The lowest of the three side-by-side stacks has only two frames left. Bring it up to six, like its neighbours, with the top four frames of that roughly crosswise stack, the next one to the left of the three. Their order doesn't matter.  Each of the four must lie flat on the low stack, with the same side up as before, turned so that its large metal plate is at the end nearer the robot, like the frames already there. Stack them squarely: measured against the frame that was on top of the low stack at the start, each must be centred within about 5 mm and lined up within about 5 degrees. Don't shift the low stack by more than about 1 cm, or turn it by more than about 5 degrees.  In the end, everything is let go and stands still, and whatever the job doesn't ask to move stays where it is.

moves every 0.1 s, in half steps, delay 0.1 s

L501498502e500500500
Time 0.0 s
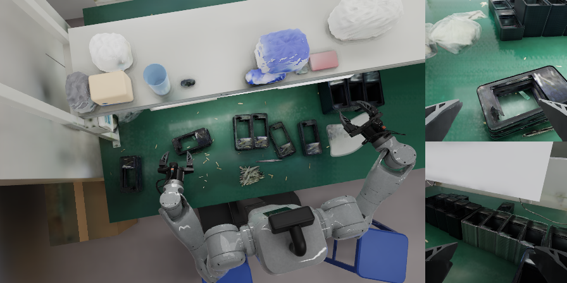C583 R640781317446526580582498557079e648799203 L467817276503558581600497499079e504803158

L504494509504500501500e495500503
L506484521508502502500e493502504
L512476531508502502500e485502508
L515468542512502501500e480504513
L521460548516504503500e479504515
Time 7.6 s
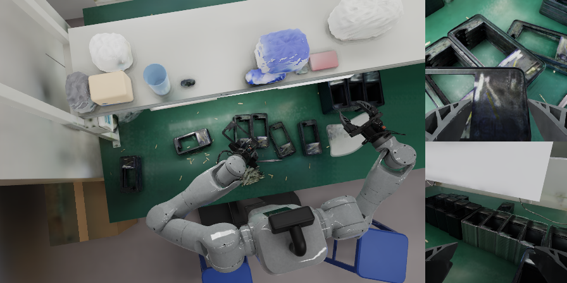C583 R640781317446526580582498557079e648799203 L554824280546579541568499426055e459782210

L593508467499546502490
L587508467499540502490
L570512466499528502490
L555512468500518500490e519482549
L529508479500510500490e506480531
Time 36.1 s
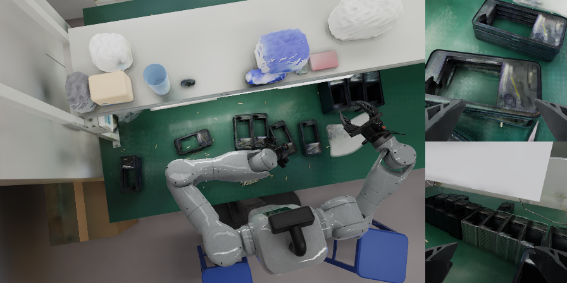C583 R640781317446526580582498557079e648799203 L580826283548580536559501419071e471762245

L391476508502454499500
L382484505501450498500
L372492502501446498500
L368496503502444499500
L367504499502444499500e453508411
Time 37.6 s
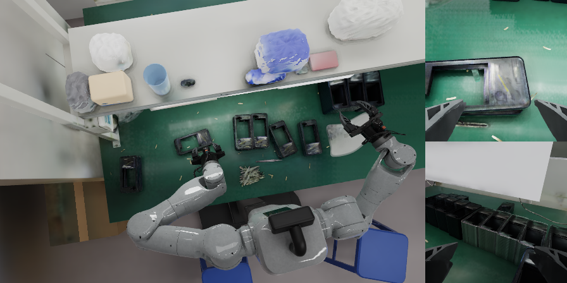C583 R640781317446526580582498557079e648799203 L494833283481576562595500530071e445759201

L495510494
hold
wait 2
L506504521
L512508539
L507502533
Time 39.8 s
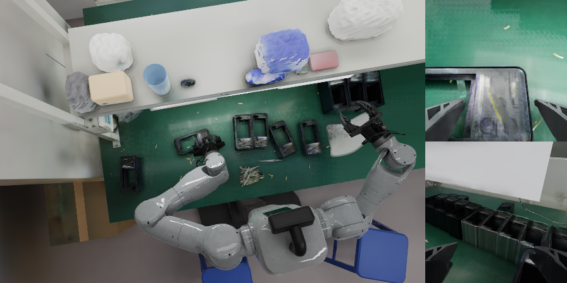C583 R640781317446526580582498557079e648799203 L496841295478577560594500534071e449766211

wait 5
L500496500
L500494500
L500494500
L499496502
L499496502500498500471
L499496502500498500471
L499496502502500501484
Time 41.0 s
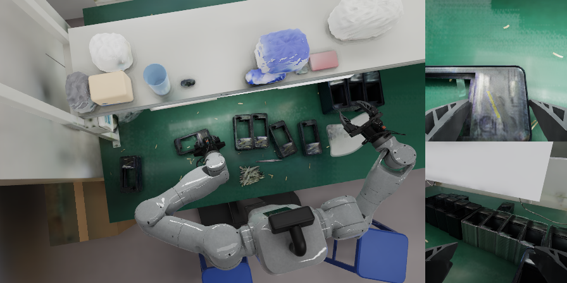C583 R640781317446526580582498557079e648799203 L496841294478577560594500534054e449766211

L499496502502500501489
L500498500500500500489
L500500500500500500489
L508472502500506500490
L518448501500512500490
L539440501502524501490
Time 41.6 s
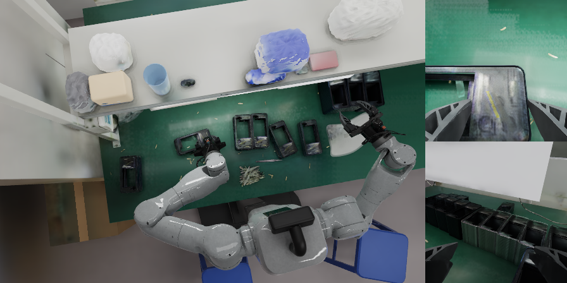C583 R640781317446526580582498557079e648799203 L498836295481577561595500530054e448764211

L557446496500534500490
L576456489500544500490
L589460489500550500490
L602472480498556501490
L609476478499560502490
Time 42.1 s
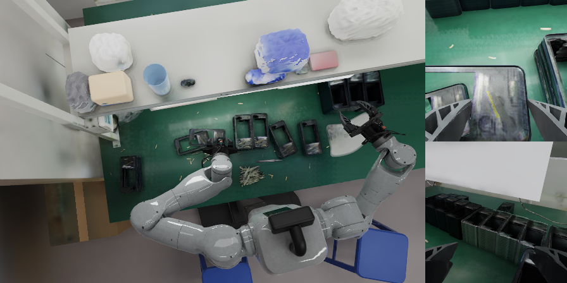C583 R640781317446526580582498557079e648799203 L518826291506578562599501488054e447760212

L619482472500564500490
L621486471500566500490
L620494468498564501490e523516544
L617498470498562501490e530518555
L611504468498556499490
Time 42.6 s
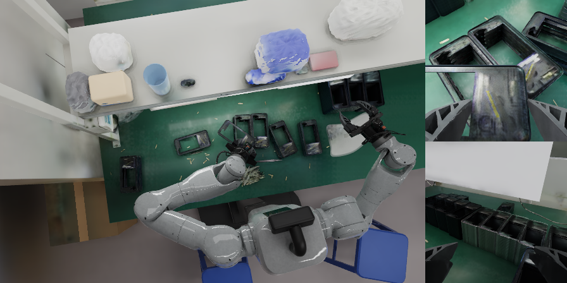C583 R640781317446526580582498557079e648799203 L551822283540579547575501433054e452761222

L606508466498552501490
L594510469499544502490
L586512471499538502490
L568518468499528502490e542494554
L554518472499516502490e537494544
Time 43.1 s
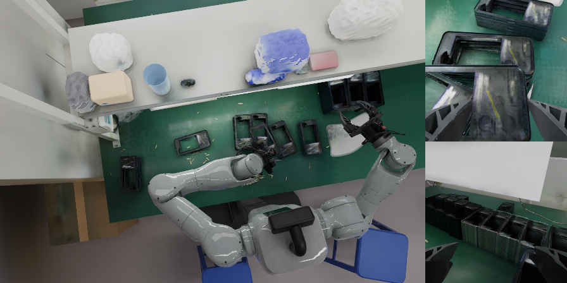C583 R640781317446526580582498557079e648799203 L573824275554579528546501411054e461763235

L526512483499508502490
L507504496
hold
hold
L521500513
L543500523
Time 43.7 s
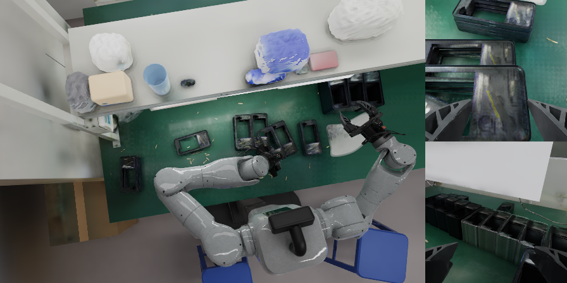C583 R640781317446526580582498557079e648799203 L579826272555580525541501409054e467762242

L559500528
L559506526e558496544
L540508512e540488533
L527510514
L527514514499502502490
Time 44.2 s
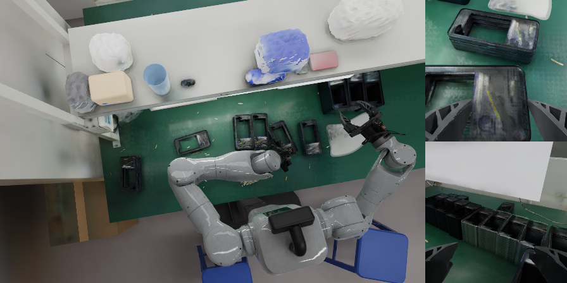C583 R640781317446526580582498557079e648799203 L591827278555580525541501409054e478762250

L526514510
L515518506
L510522501e514498508
L507522496e512496508
L503512497
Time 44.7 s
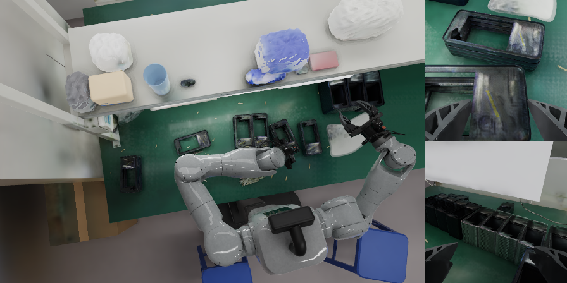C583 R640781317446526580582498557079e648799203 L596831279555580524540500408054e482762253

L499508502
L498510499
L496512499
L498508499
L496510499
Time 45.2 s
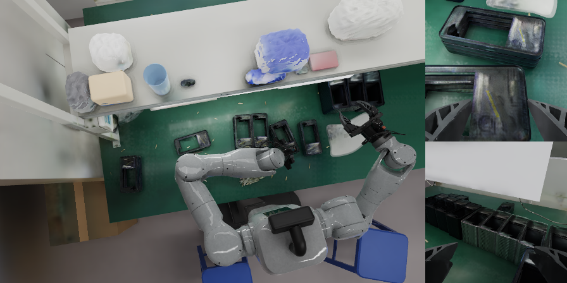C583 R640781317446526580582498557079e648799203 L595832279555580525540501408054e483762253

L494512498
L495512496
L499508498
L501506496
L501506496
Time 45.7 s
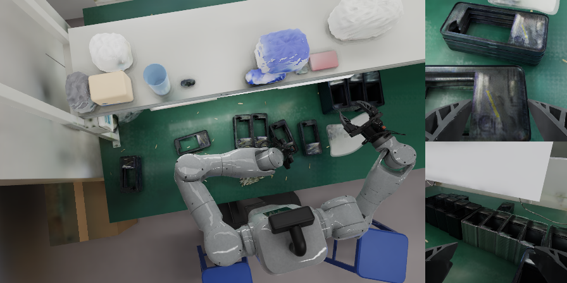C583 R640781317446526580582498557079e648799203 L595833280555580525540501408054e482762253

L501504496
L499504496
L502504494
L501504496
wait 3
L500500500500500500519
L500500500500500500519
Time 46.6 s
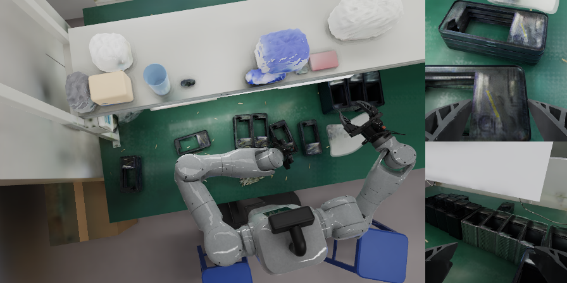C583 R640781317446526580582498557079e648799203 L595834279555580525540501408059e482762253

L500500500500500500513
hold
hold
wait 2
L488476497
L478450496
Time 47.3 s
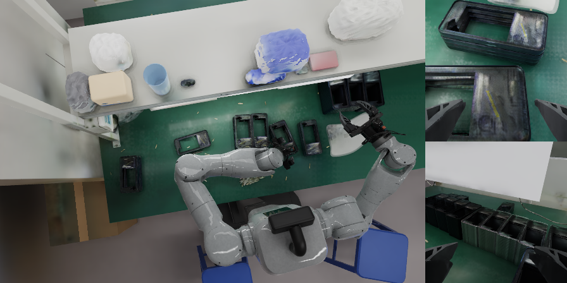C583 R640781317446526580582498557079e648799203 L594833278555580524540500408072e480761252

L461442497
L448446499
L442462493
L442468493
L454478495
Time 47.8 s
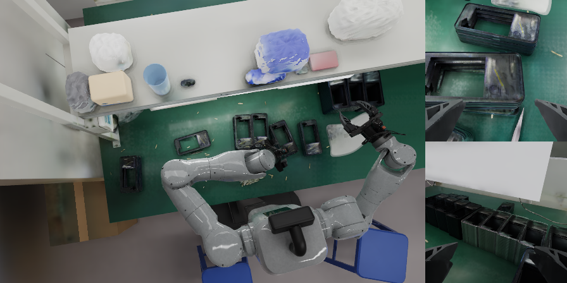C583 R640781317446526580582498557079e648799203 L583824276555580524540499408072e471756247

L468486497
L484490499e488476497
L494492505e497480503
L499494504
L499494502
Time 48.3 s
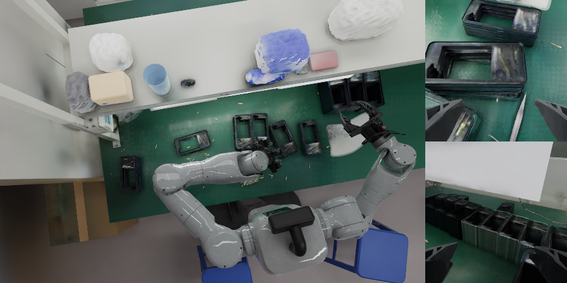C583 R640781317446526580582498557079e648799203 L577822275555580524540500409072e465752244

L499494502
L499494502
L499496502
hold
hold
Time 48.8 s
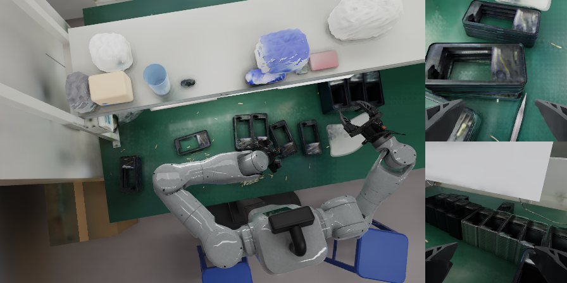C583 R640781317446526580582498557079e648799203 L577822276555580525540501408072e465752244

hold
hold
hold
hold
hold
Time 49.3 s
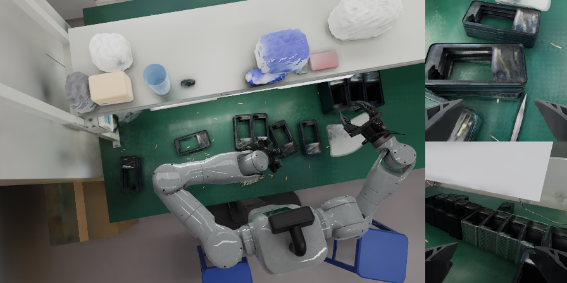C583 R640781317446526580582498557079e648799203 L577822276555580524540501408072e465752244

hold
hold
hold
hold
hold
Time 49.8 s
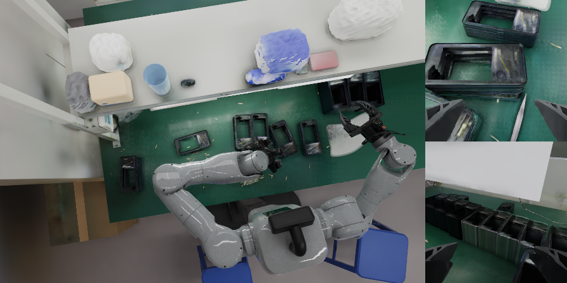C583 R640781317446526580582498557079e648799203 L577822276555580524540501408072e465752244

hold
hold
hold
hold
hold
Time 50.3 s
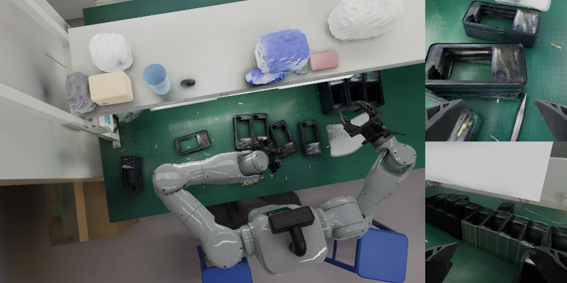C583 R640781317446526580582498557079e648799203 L577822276555580524540501408072e465752244

done
